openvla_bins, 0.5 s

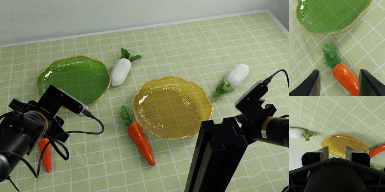R 229 73 756, -31 0 95, -73 65 -23, 37. L -240 51 732, -12 -5 99, 81 58 13, 36. Camera 757, 0 -65 -76

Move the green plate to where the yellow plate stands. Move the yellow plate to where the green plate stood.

102 131 140 123 137 83 91 150 112 179 106 125 170 91
